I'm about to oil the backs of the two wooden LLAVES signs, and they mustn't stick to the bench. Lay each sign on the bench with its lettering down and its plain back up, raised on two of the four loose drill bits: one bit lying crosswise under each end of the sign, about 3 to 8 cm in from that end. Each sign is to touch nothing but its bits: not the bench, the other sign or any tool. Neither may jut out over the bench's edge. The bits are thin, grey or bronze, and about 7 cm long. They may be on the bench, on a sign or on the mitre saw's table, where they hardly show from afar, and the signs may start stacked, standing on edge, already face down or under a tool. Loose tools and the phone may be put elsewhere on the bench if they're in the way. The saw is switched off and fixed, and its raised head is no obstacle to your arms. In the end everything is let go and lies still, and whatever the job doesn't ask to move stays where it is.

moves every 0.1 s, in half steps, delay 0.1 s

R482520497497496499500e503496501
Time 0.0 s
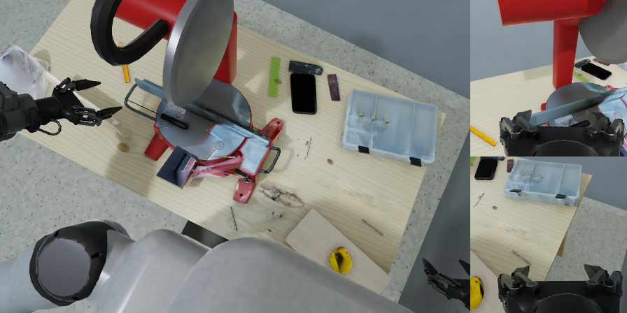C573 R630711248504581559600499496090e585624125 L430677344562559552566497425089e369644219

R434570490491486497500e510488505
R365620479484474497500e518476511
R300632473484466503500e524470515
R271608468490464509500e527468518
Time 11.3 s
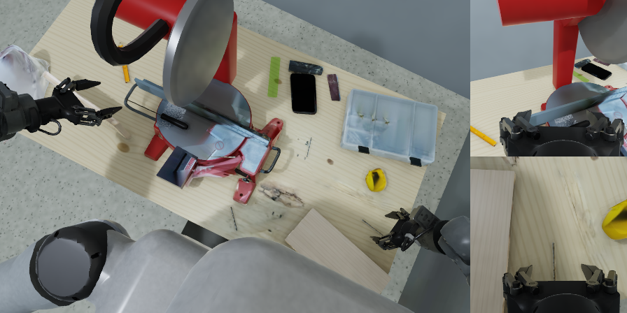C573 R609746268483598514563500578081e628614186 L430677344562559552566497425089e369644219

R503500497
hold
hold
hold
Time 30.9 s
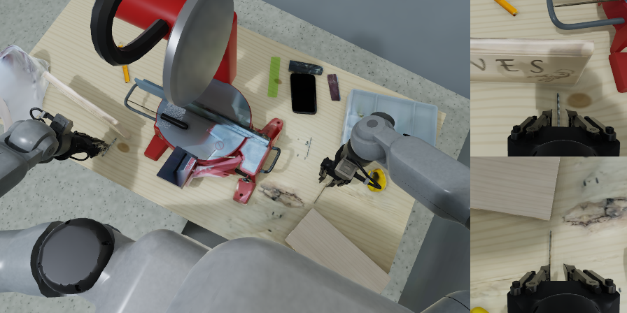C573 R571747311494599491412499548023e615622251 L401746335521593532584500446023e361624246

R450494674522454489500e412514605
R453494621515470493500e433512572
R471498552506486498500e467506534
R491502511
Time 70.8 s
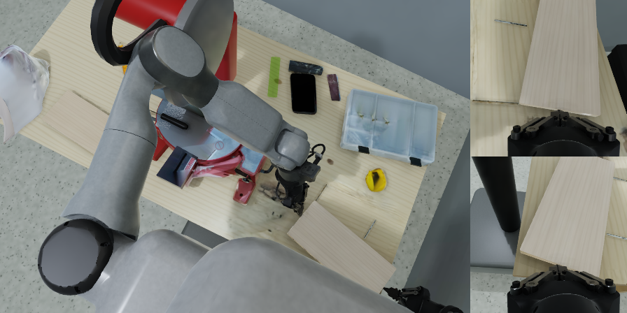C573 R606746230458586530539487591000e604627139 L552746278526584453443475422000e469628335

R495492544505496503500 L518490509497498497500
R495492544503496503500 L518490509
R497490547503494503500 L516490510496498495500
R496490546505494503500 L516490511496498495500
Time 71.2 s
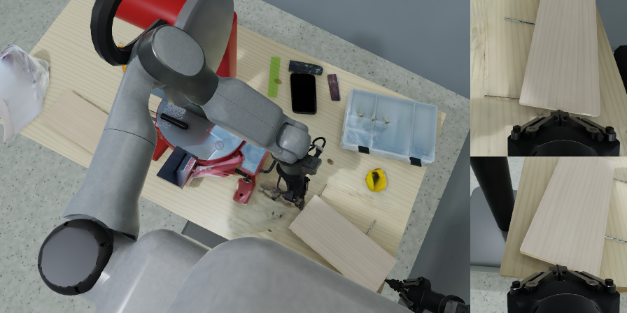C573 R608747235458586529537487592000e608628144 L554746282527584454444475421000e468627335

R496490546505494503500 L518490511
R496490546503496503500 L518490511497498497500
R495490544503496503500 L517490507
R494490540503496503500 L516490505497498497500
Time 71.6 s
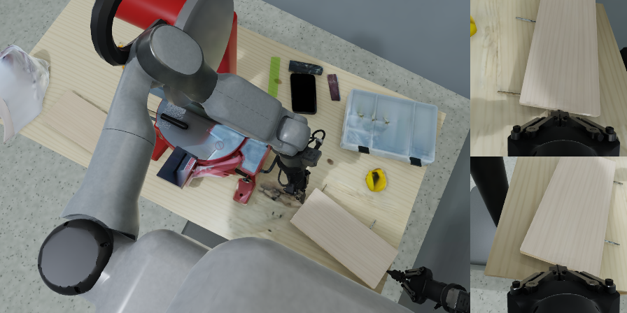C573 R610746241458586529535487593000e613628149 L555746287528584454446475420000e468627336

R495490542504496505500 L517490507
R495490544506494504500 L518490509497498497500
R495490544505494503500 L518490511
R494490546503494503500 L518490511496498495500
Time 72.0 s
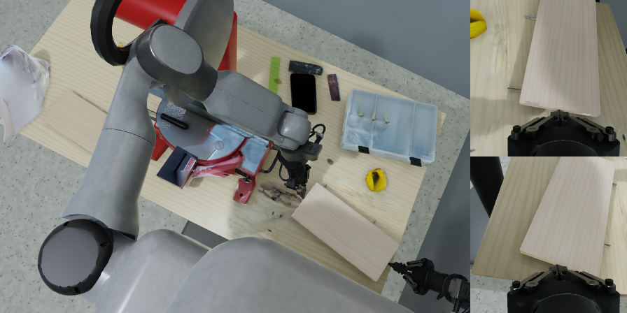C573 R612746246457586528534487593000e616628155 L556746291528584455447474419000e467627336

R496490546503496503500 L518490509498498494500
R495490544503496503500 L518490509499498496500
R495492544503496503500 L519490506
R496490546505494503500 L520490510497498497500
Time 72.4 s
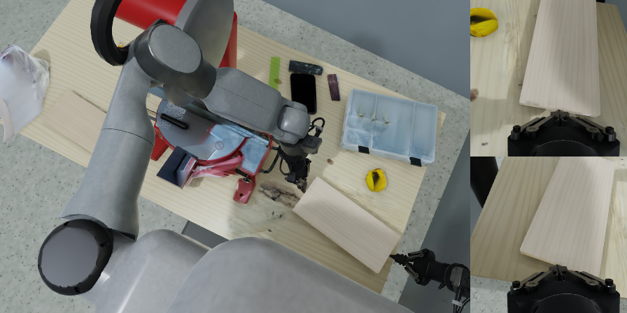C573 R613746251456586527532487594000e620627160 L557746296530585456449475418000e467627336

R496490546505494503500 L520490508
R495490544503494503500 L520490508496498495500
R496490546503496503500 L520492508
R492490540503496503500 L516492505
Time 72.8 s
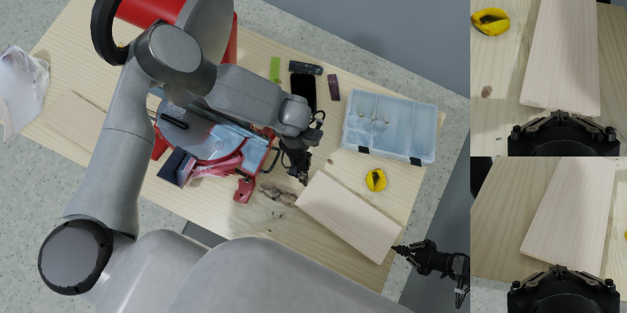C573 R616746257456586526531487594000e623627167 L558746300531584456450475417000e467627336

R490498535505496503500 L517500501
R489508531505496503500 L518508496
R487512523 L516514491
R485512518 L513514487
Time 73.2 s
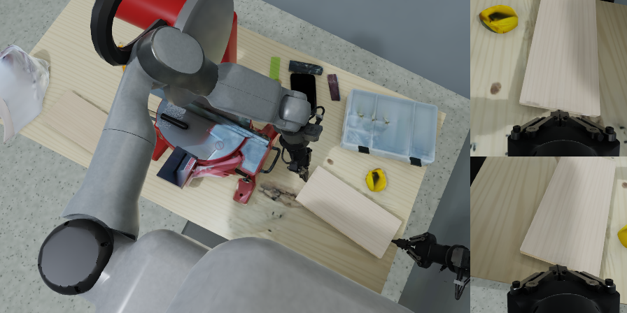C573 R617749261456586526529486595000e625627171 L559749303531584456451475417000e468629335

R490508508 L506508492
R497504499 L498504501
R506504494 L492504507
R508492493 L490492509
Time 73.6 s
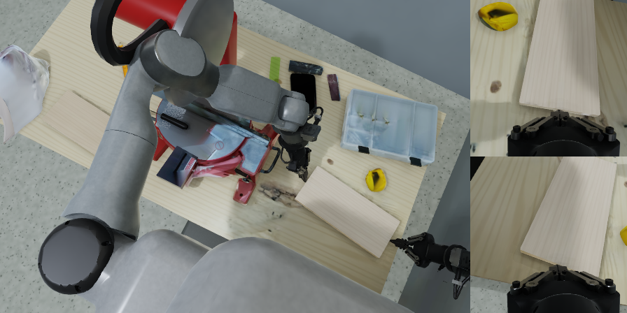C573 R617750260455585527528485595000e625627173 L558750304532583455449475418000e467630335

R510480492 L490480508
R510470497 L493470504e478488505
R508466499 L494470500e478488505
R508468498 L496470499
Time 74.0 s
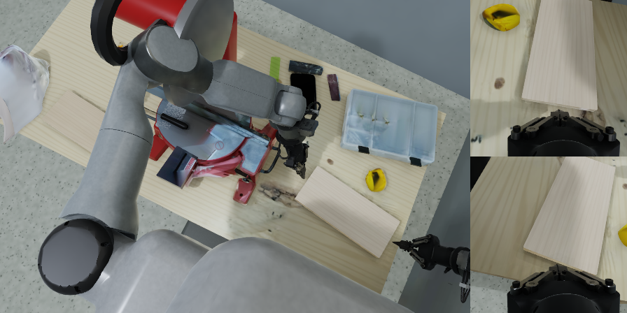C573 R618746259454585526528486595000e624627170 L556746306532583455450475417000e465628336

R506476500 L497478499
R506476500501502502536 L498478501500498500536
R506472498501500502536 L496474501500498500536
R508470499500500500529 L497468503500500500529
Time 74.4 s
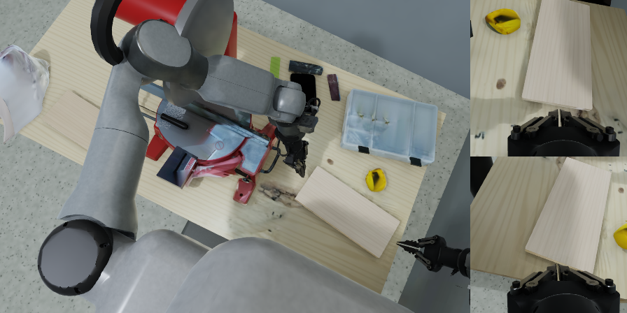C573 R620741258454585527529486595025e623627167 L555741307532583455451475417025e462625337

R506468500500500500510 L496468501500502500511
R506466500 L496468501
R508468499 L497470503
R508472499 L497474503
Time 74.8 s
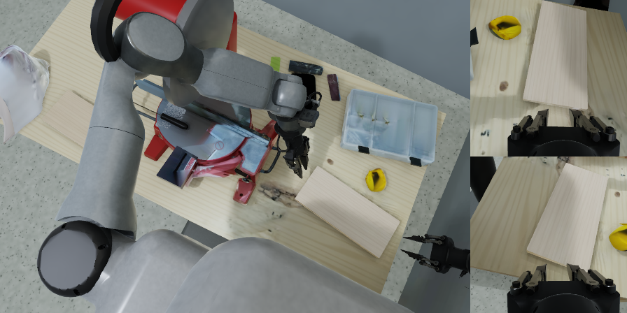C573 R621736257454585526528486595035e622627164 L554735308532584455450475417035e460621337

R503482501 L499484498
R501492502 L501494496
L500498494
L501498496
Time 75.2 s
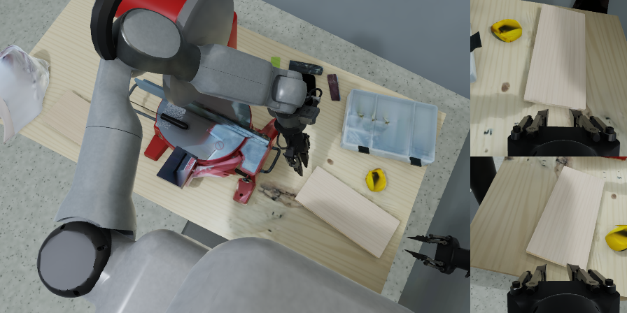C573 R621734257454585527528486595035e621628163 L554734309532584455450475417035e459620337

L501498496
hold
hold
hold
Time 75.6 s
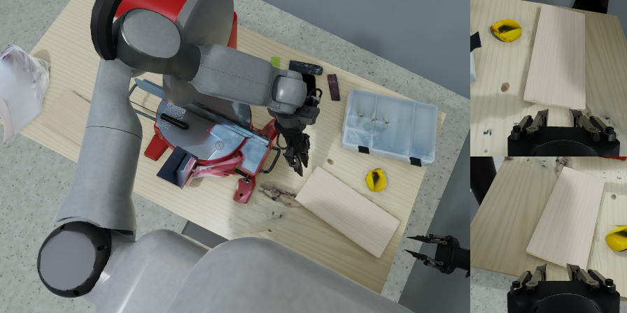C573 R621734257454585527528486595035e621628163 L554734308532584455450475417035e459620337

hold
hold
hold
hold
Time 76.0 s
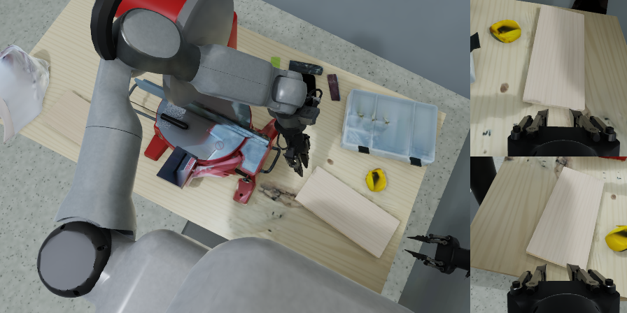C573 R621733257454585527528486595035e621628163 L554733308532583455450475417035e459620337

hold
hold
hold
hold
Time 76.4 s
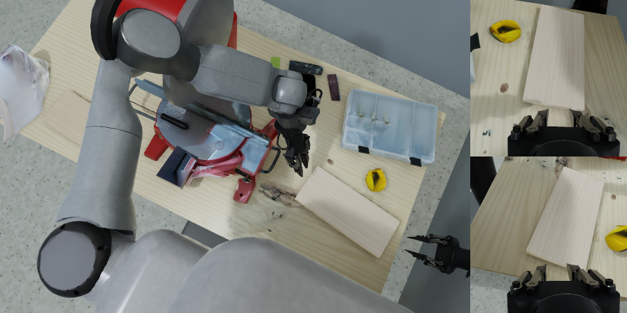C573 R621733257454585527528486595035e621628163 L554733308532583455450475417035e459620337

done
